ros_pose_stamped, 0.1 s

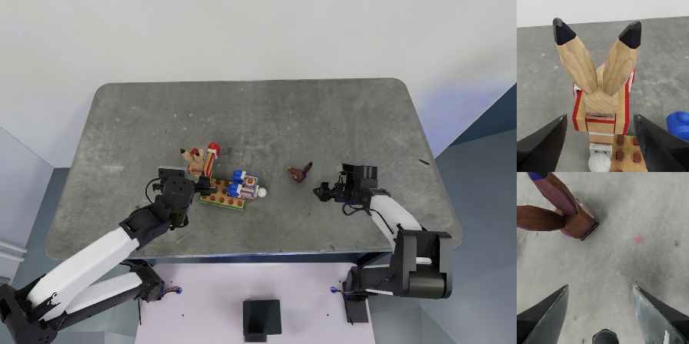R 304 -225 53, 43 50 -75, 16 -86 -48, 52. L 288 174 217, 87 -7 -48, -8 -100 0, 55. Camera -90 -9 918, 48 0 -88, 0 -100 0
right_pose: {position: {x: 0.3041, y: -0.2255, z: 0.0533}, orientation: {x: -0.936, y: -0.019, z: -0.234, w: 0.262}}
right_gripper: {position: 0.0523}
left_pose: {position: {x: 0.2878, y: 0.1741, z: 0.2171}, orientation: {x: 0.859, y: -0.035, z: 0.510, w: 0.021}}
left_gripper: {position: 0.0552}

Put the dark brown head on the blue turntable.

right_pose: {position: {x: 0.3143, y: -0.2168, z: 0.0566}, orientation: {x: -0.911, y: -0.111, z: -0.305, w: 0.254}}
right_gripper: {position: 0.0551}
left_pose: {position: {x: 0.2878, y: 0.1740, z: 0.2169}, orientation: {x: 0.860, y: -0.035, z: 0.509, w: 0.021}}
left_gripper: {position: 0.0553}
